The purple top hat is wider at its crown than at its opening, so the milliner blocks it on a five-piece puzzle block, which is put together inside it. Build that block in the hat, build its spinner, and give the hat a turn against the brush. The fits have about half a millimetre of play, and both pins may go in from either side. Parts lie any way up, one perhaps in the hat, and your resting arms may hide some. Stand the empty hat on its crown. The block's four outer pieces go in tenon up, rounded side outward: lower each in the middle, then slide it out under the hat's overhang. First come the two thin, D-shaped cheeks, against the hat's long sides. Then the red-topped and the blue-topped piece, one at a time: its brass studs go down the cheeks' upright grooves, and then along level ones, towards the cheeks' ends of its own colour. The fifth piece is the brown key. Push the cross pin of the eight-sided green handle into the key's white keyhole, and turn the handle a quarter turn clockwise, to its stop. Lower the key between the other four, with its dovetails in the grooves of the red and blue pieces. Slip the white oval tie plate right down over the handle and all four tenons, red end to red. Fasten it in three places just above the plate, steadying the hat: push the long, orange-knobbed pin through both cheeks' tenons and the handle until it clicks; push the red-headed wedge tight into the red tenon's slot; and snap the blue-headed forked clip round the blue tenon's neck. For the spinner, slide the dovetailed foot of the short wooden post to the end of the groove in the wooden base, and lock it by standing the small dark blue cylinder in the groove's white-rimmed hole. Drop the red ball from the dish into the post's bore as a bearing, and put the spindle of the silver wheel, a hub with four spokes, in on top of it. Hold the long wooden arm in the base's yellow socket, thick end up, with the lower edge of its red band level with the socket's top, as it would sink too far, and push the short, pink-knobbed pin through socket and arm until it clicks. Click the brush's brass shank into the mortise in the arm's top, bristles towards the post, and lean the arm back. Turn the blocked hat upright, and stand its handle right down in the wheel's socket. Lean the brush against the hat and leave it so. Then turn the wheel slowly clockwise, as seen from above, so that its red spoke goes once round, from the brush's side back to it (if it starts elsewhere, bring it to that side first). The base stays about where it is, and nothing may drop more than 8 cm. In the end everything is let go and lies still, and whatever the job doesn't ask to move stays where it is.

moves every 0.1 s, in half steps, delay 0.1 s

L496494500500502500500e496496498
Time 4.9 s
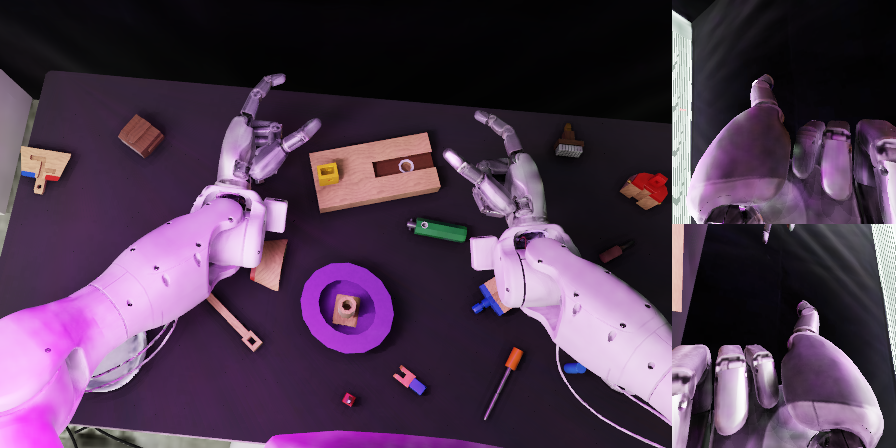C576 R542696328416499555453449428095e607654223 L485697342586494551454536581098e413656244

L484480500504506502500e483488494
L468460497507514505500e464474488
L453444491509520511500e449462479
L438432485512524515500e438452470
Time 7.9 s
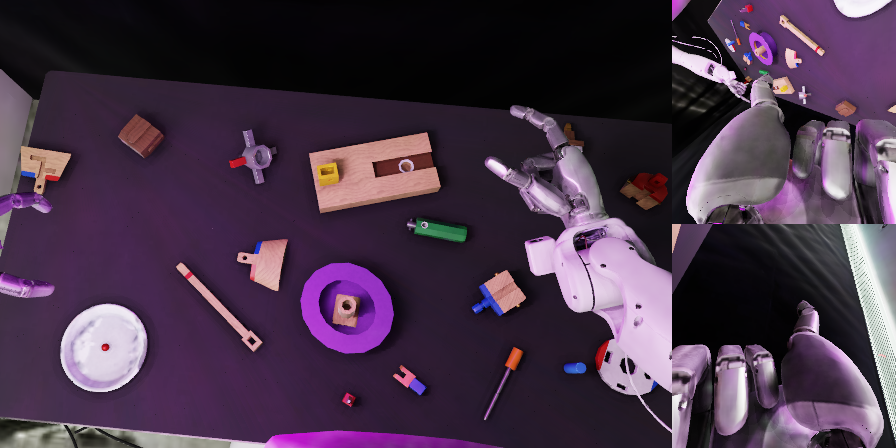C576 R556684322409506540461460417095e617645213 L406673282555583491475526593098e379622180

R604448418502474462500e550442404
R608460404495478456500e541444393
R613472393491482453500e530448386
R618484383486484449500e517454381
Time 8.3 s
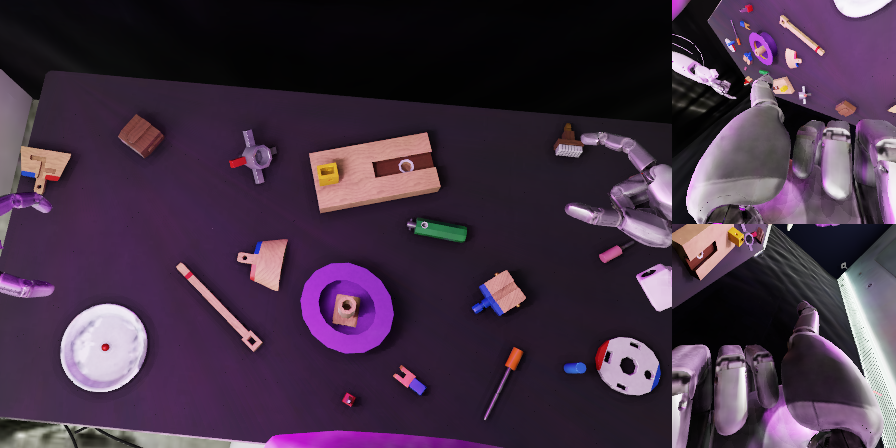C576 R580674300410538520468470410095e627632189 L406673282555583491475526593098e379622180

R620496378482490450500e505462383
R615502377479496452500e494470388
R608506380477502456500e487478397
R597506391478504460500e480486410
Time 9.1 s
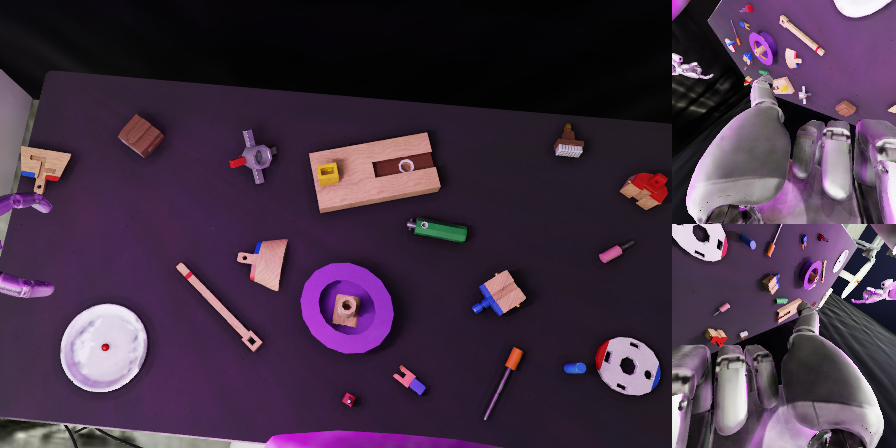C576 R616675259442581501453467418095e624624155 L406673282555583491475526593098e379622180

hold
hold
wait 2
R494502505500498500500e503500508
R482510520500492498500e509502523
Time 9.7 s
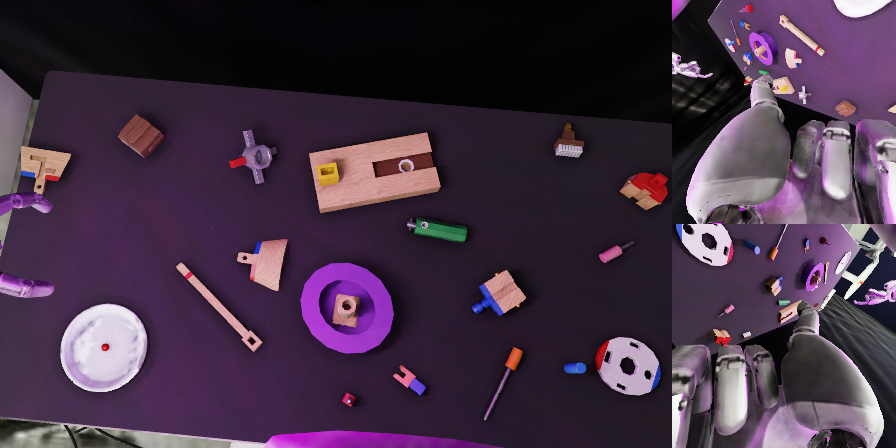C576 R617676258443582501453468418095e624624156 L406673282555583491475526593098e379622180

R462522538500482496500e515506547
R437532551501474494500e519508566
R414542562503468494500e519512582
R391550568504462496500e515518601
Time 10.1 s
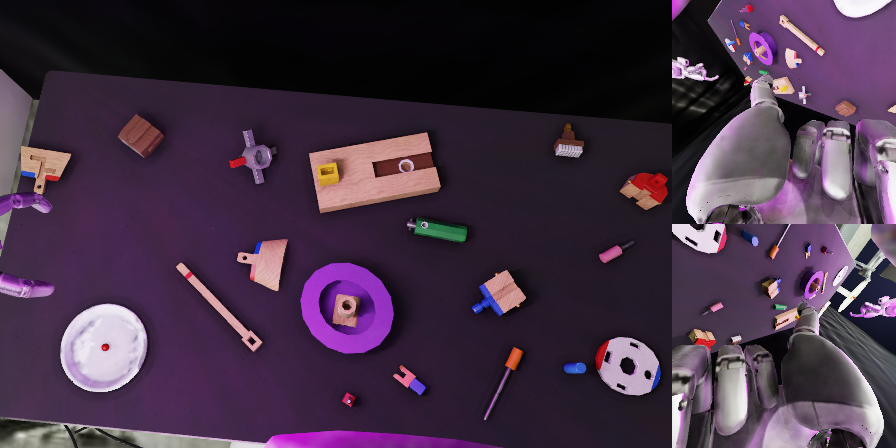C576 R607681267446584493464470412095e627625165 L406673282555583491475526593098e379622180

R368554567506456495500e508524614
R348558561508452497500e497530621
R332558548508450499500e485536624
R319556534510450501500e473540622
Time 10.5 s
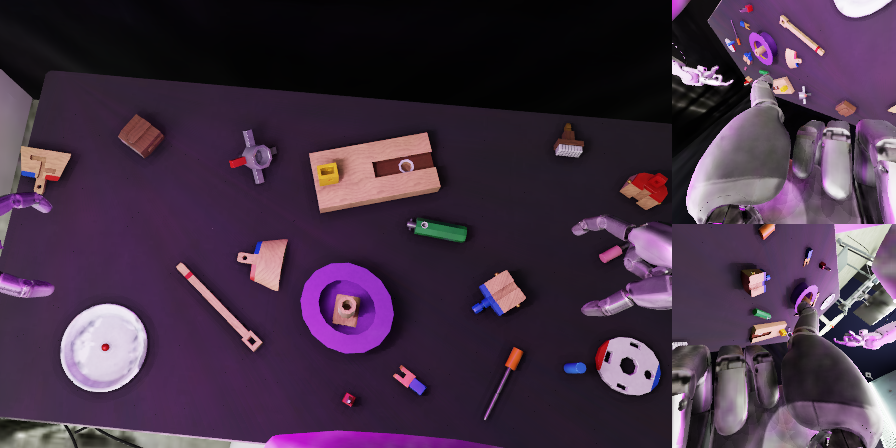C576 R578692280454586481494475403095e627631189 L406673282555583491475526593098e379622180

R311552517511450505500e460544617
R309544501511450507500e450546610
R315536486511452509500e442544597
R332526472511458511500e440542581
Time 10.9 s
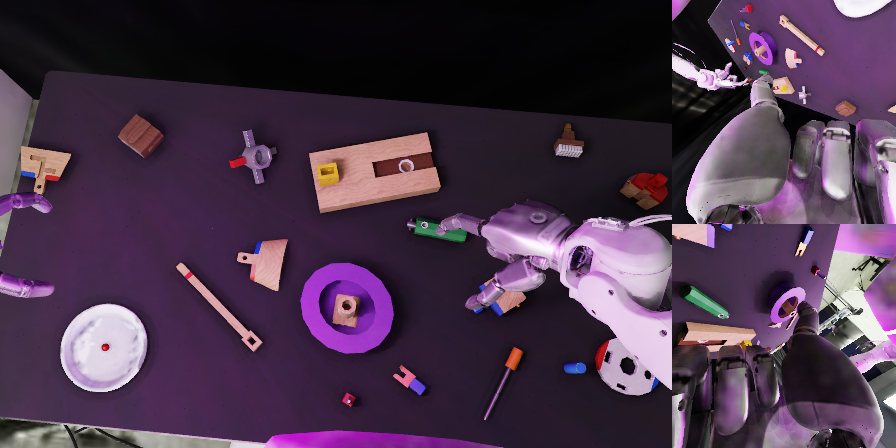C576 R539703283459587472530484406095e619640212 L406673282555583491475526593098e379622180

R349518464509462511500e443536567
R378512465507470509500e449530552
R410508471507478507500e459522535
R448504482504486504500e476514519
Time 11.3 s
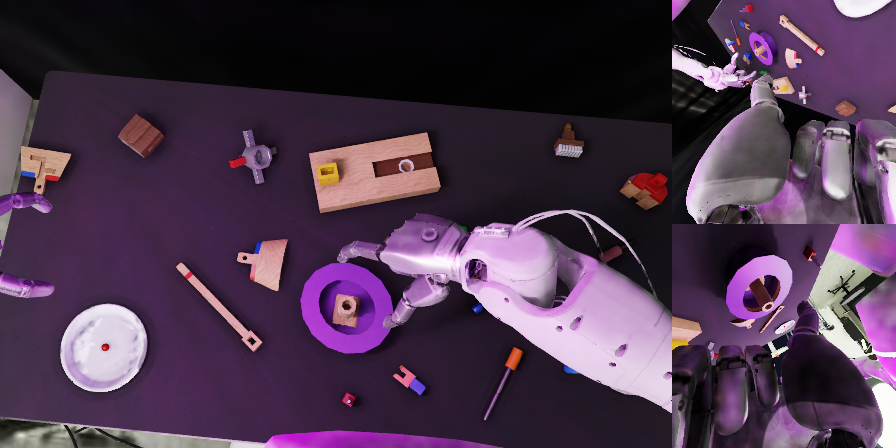C576 R508706276461586468555494417095e608647226 L406673282555583491475526593098e379622180

R481502492e491506507
hold
hold
hold
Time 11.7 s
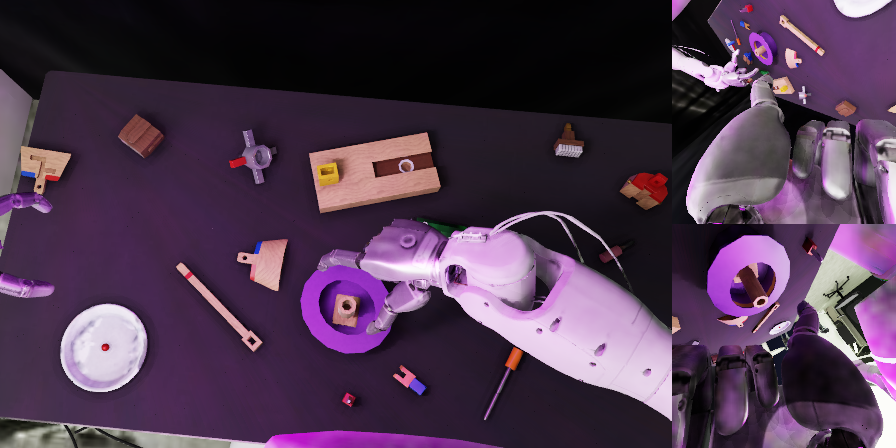C576 R505707275461586468557495418095e605648228 L406673282555583491475526593098e379622180

hold
R498512498500502500460
R496524496500502500460
R494522497500500500470
R494522497500500502489
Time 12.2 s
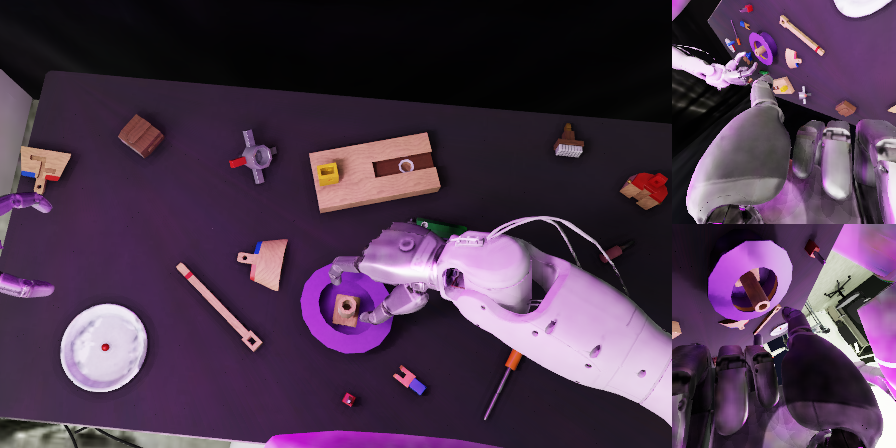C576 R505710275461586468557495418049e605649228 L406673282555583491475526593098e379622180

R494524497500502502495
R496522496
R494522497
R494526497
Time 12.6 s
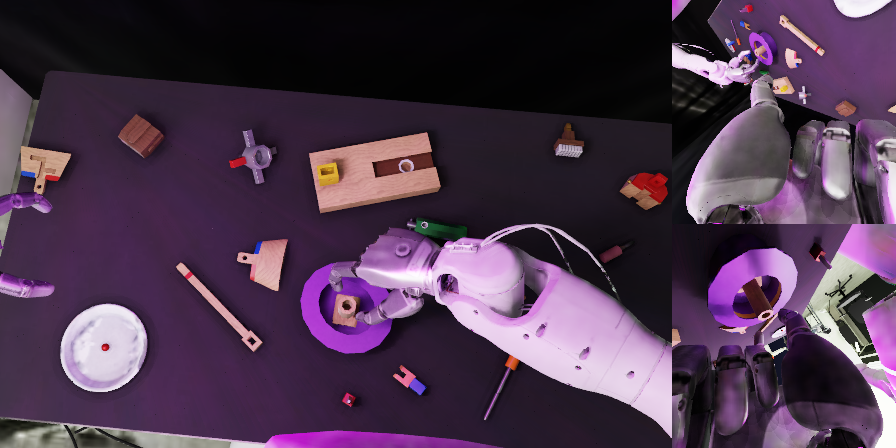C576 R504714274460586468556496417040e604652228 L406673282555583491475526593098e379622180

R494522497
R496516496
R496516496
R496514496
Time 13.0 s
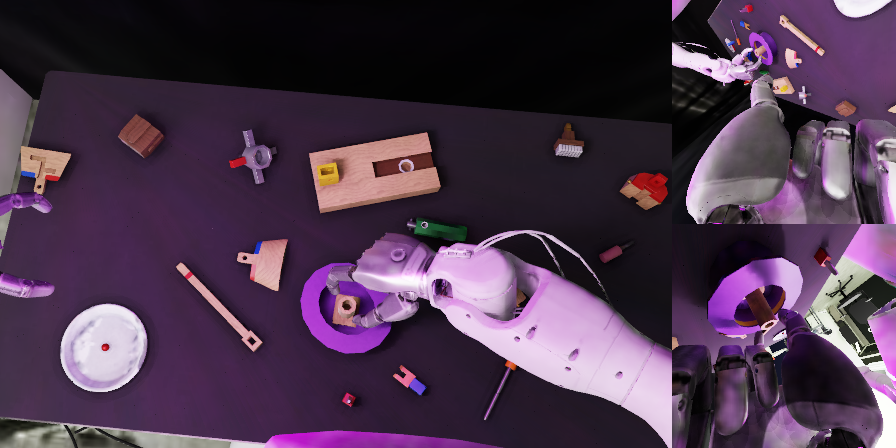C576 R503719273460586468556496417040e602654228 L406673282555583491475526593098e379622180

R496510498
R498508500
R498506498
R498502498498502500460
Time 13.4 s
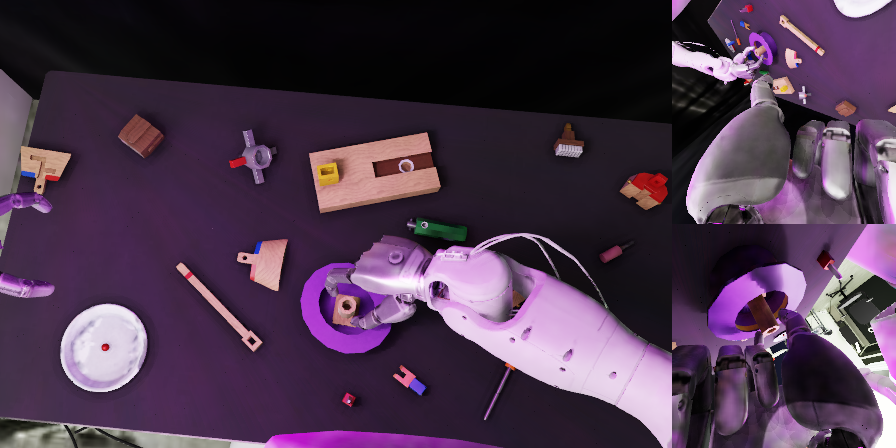C576 R503721273460586468556495417040e602655228 L406673282555583491475526593098e379622180

R498500500498502500460
R500500500500500500480
R500498500500500500480
R500498500500500500480
R500492502
R500484500
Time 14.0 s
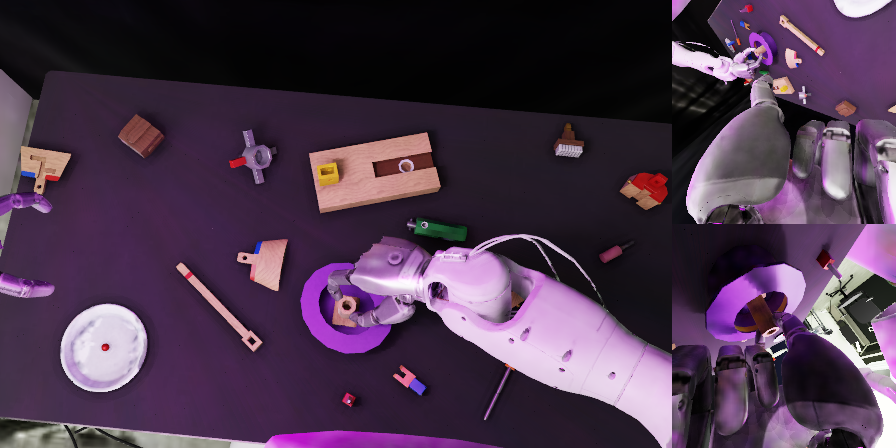C576 R502721273460586468556495417024e602655228 L406673282555583491475526593098e379622180

R500476500
R500472502
R500472502
R502472500
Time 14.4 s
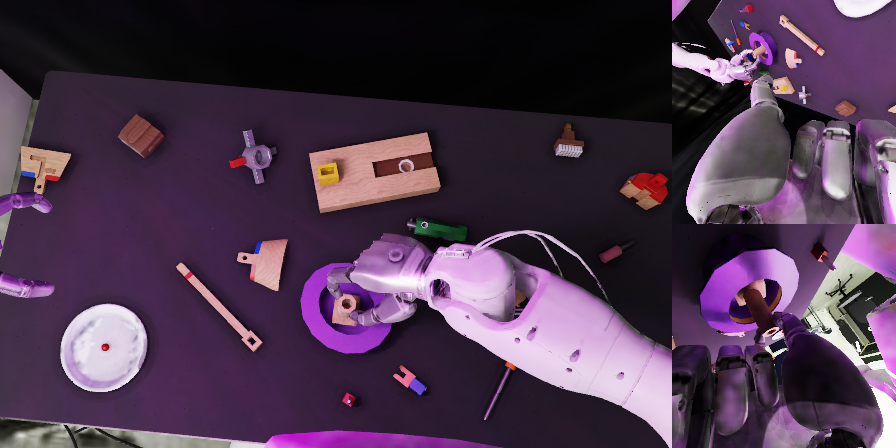C576 R502716273460586468556495417024e603653228 L406673282555583491475526593098e379622180

R502472500
R500480502
R500490502
hold
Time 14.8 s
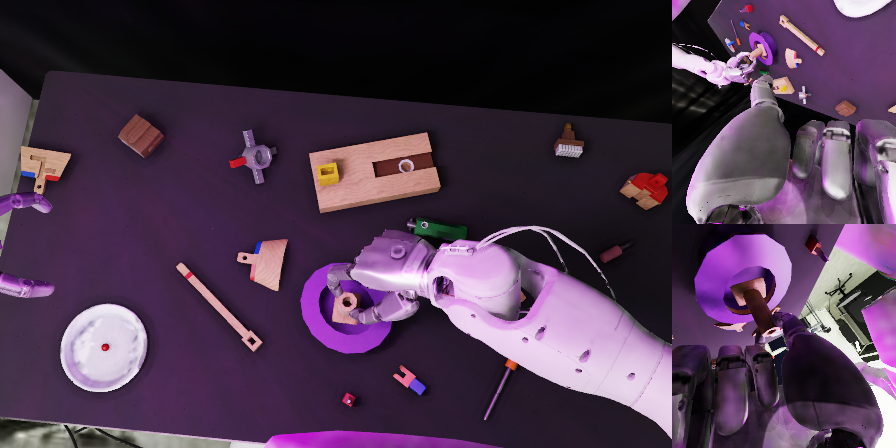C576 R502711273460586468556495417024e604651228 L406673282555583491475526593098e379622180

hold
hold
R507460525500512502490e510490495
R525386568502532504490e527474487
R534372569504532502490e529470485
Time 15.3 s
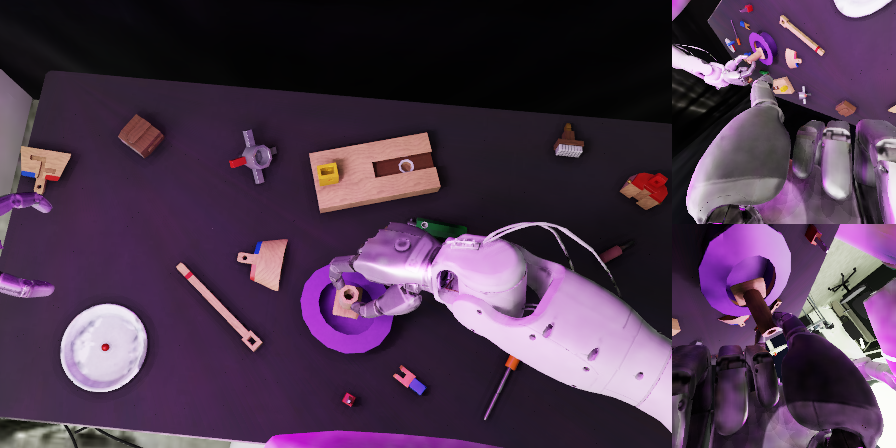C576 R504704277457585471549495413024e605650227 L406673282555583491475526593098e379622180

R520438532502514500490e513484493
R505490506
hold
hold
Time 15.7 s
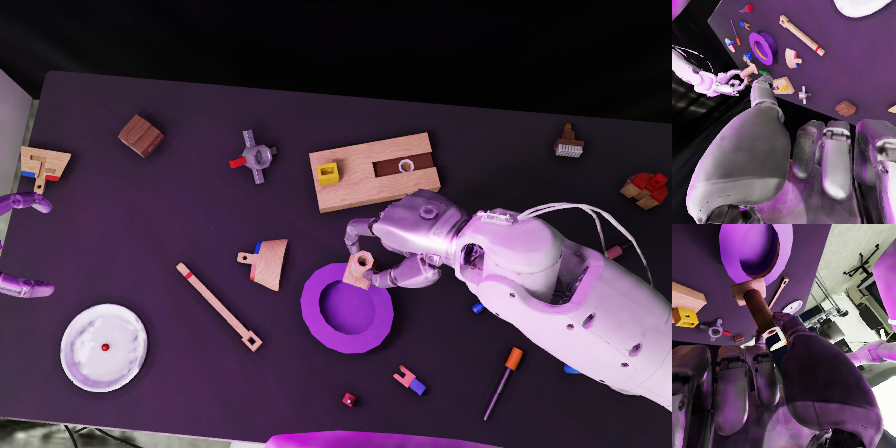C576 R507692284454586477540497408024e608647225 L406673282555583491475526593098e379622180

hold
R522510534500518502490e503510492
R589540617501562506490e509530473
R693584680499606506490e517548452
R782622671494628501490e519552438
R680578581496574496490e510530463
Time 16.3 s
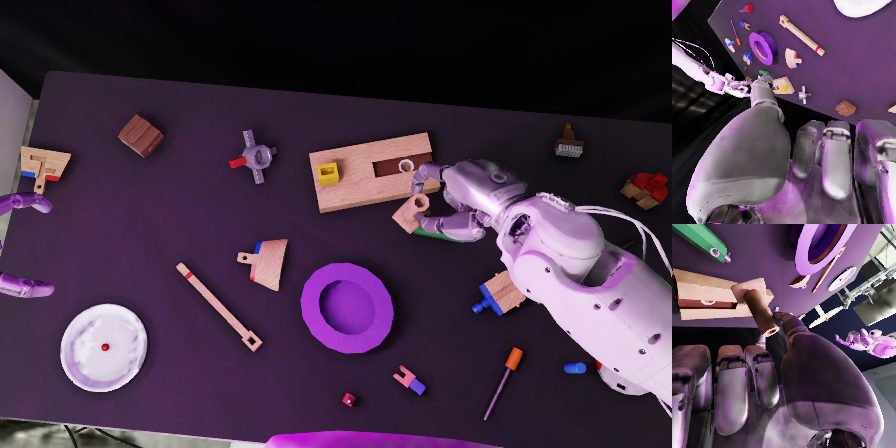C576 R545708315447584512472496404024e611654218 L406673282555583491475526593098e379622180

R665570536493560495490e508522467
R670566530496562496490e507520469
R593540506496532496490e506508481
R514506500
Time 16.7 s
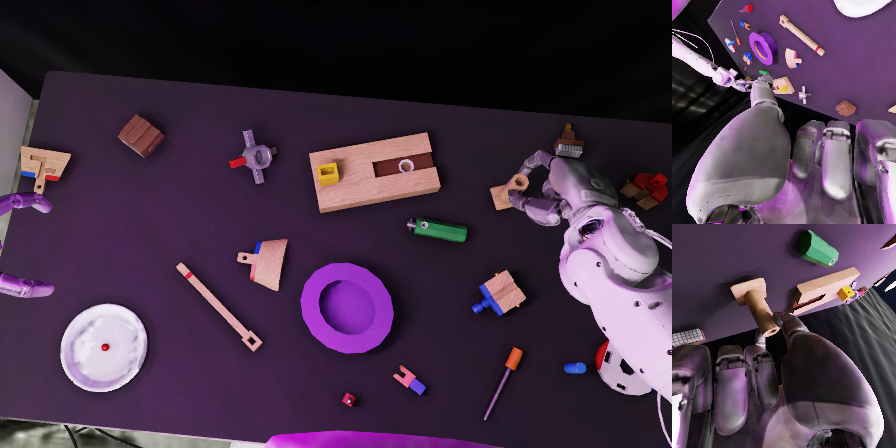C576 R572719320457586526441494419024e612658212 L406673282555583491475526593098e379622180

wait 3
R500502500
R500506500
R500508502
R500506500
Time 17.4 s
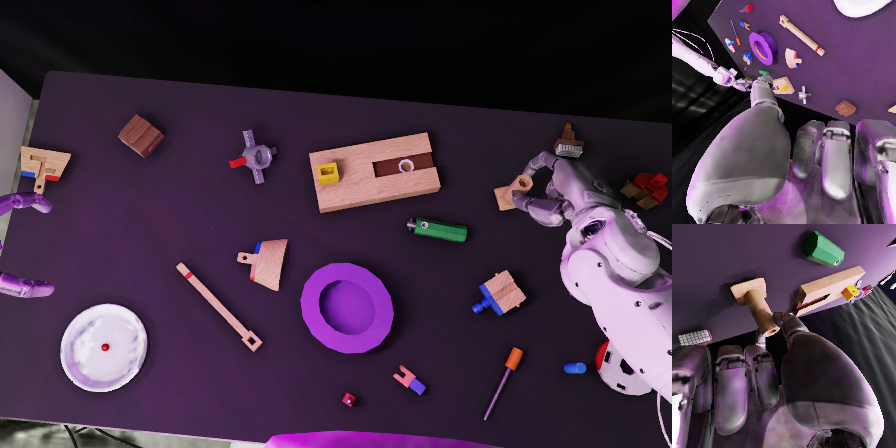C576 R572720320457586526441494419024e612658211 L406673282555583491475526593098e379622180

R500506500
R500506500
R500506500
R500506502
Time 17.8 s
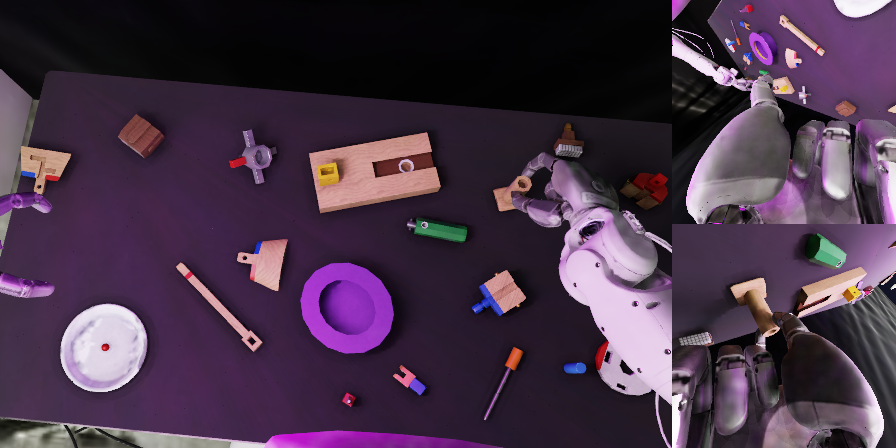C576 R572721320457586526441494419024e612659212 L406673282555583491475526593098e379622180

R500504500
hold
hold
hold
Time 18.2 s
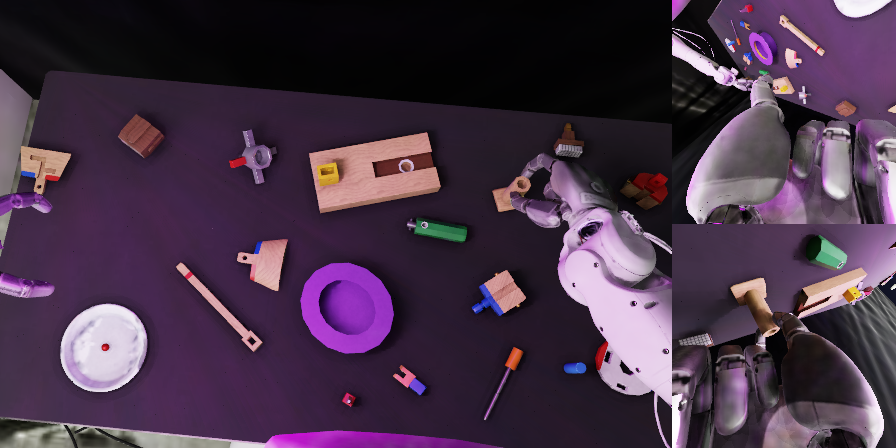C576 R572722320456586526441494419024e612659212 L406673282555583491475526593098e379622180

hold
R500500500500502500517
R500500500500502500517
R500500500500500500514
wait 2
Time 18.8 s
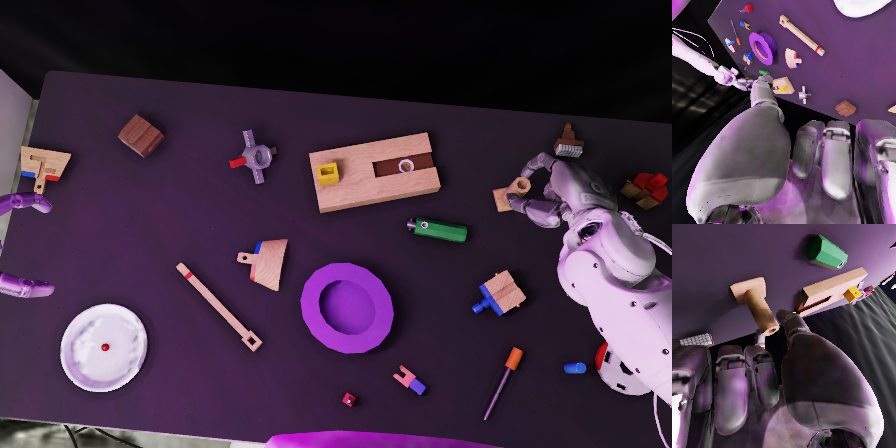C576 R572722320457586526441494420034e612659212 L406673282555583491475526593098e379622180

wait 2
R502488500
R506478497
R506476497
R506476497
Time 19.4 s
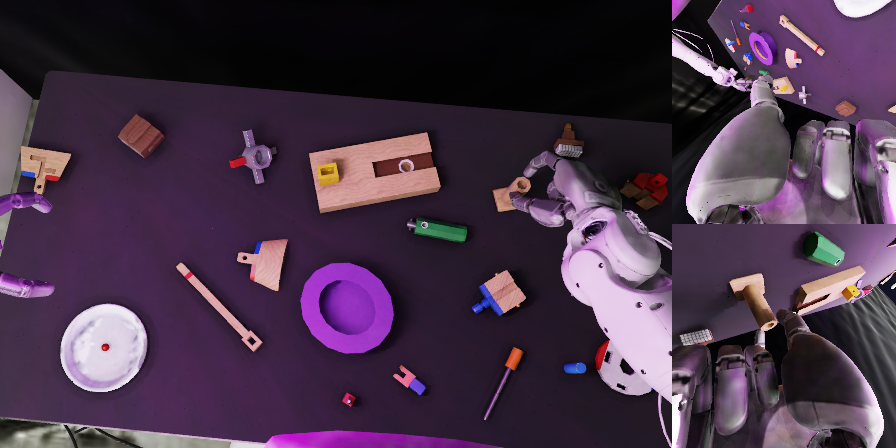C576 R572719320457586526441494420034e613658211 L406673282555583491475526593098e379622180

R506474497
R508474495
R508474495
R508474497
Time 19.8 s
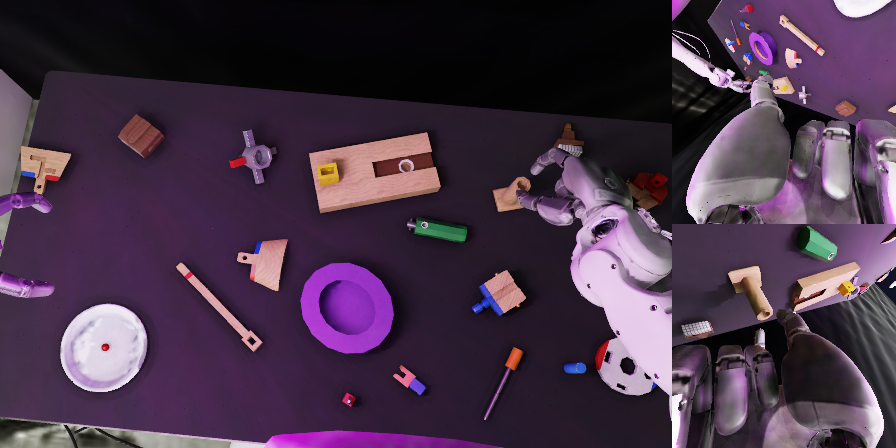C576 R573714319457586526441494420034e615656210 L406673282555583491475526593098e379622180

R504484500
R502496500
hold
hold
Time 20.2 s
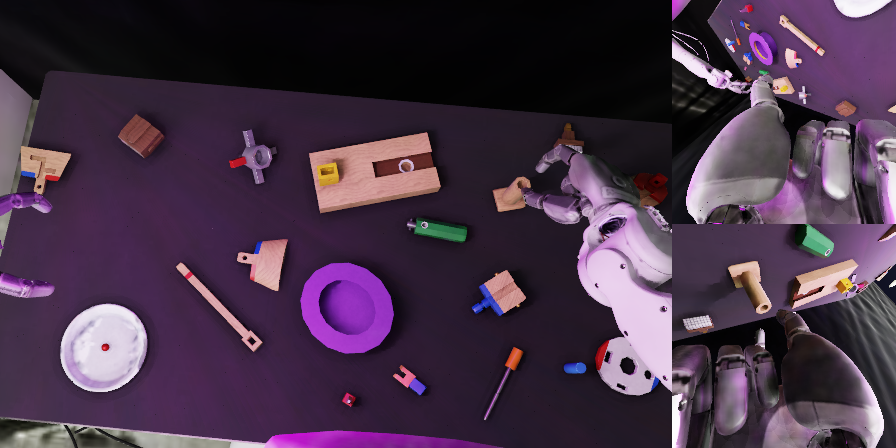C576 R574711319457586526441494420034e616655209 L406673282555583491475526593098e379622181

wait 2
L511506505500504500500e499502510
L538528520502512498500e495504533
L578554536506522495500e495508561
L619576537508532495500e497514587
L654592530511542493500e503520606
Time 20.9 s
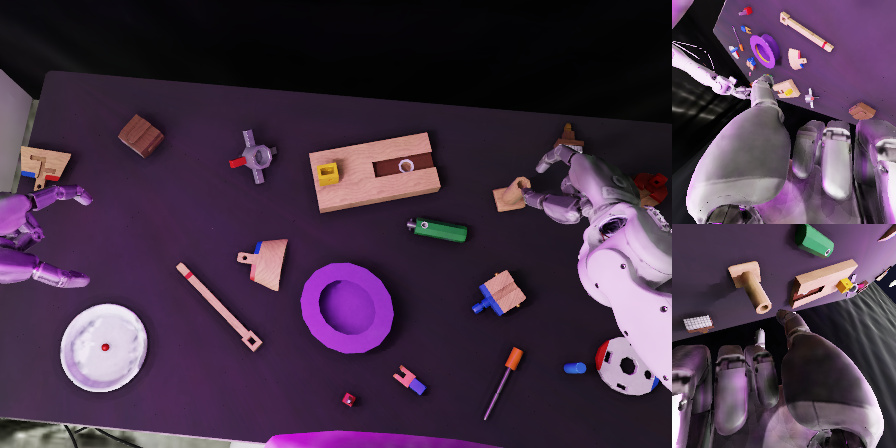C576 R574711319457586526441494420034e616655209 L418681287555583487487523596098e379623190

L678604509513550489500e515524619
L691606479513554487500e527530624
L694600449512558485500e539534620
L681586424512558485500e548536611
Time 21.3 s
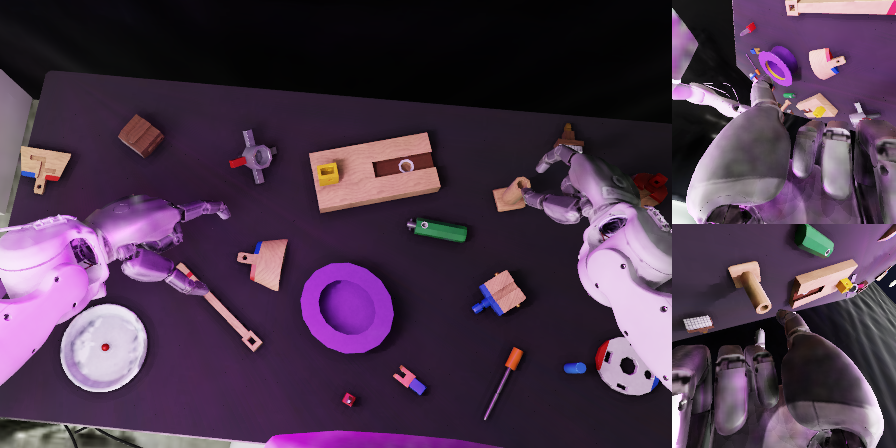C576 R574711319457586526441494420034e616655209 L455703287555580475525513596098e383629214

L659574406510554483500e553534597
L627554406508548483500e553530577
L590538420505536487500e542524556
L551522448503522492500e528516531
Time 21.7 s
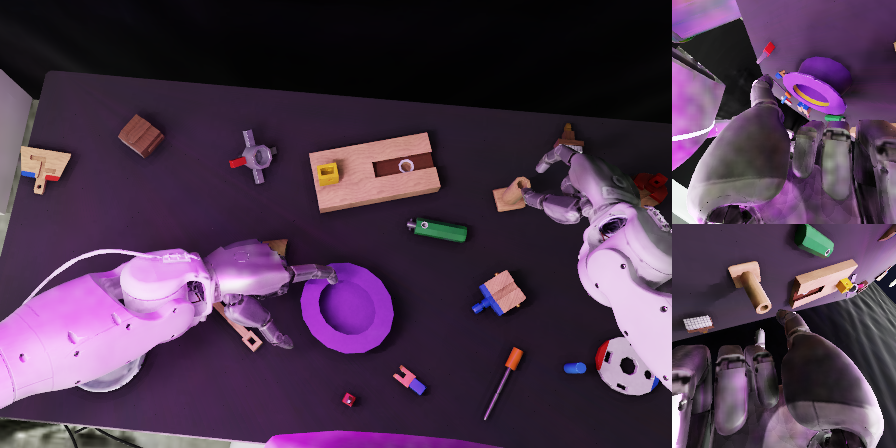C576 R574711319457586526441494420034e616655209 L488718267552575460561500579098e393635233

L518508480502508496500e511506511
L504500498
hold
hold
